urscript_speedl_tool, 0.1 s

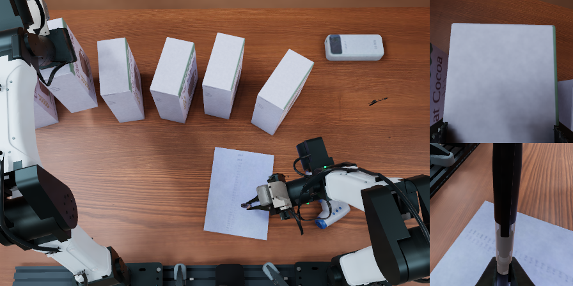R 80 856 128, -88 43 -19, -25 -7 97, 10. L -349 682 433, -14 84 53, 96 -1 26, 61. Camera 911, -1 95 31, 100 1 0

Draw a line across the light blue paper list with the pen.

speedl(in_tool([-0.028, -0.004, -0.060, -0.29, -0.01, 0.28]), a=5) # right
rq_move(255) # right
speedl(in_tool([0.000, 0.000, 0.000, 0.00, 0.00, 0.00]), a=5) # left
rq_move(200) # left
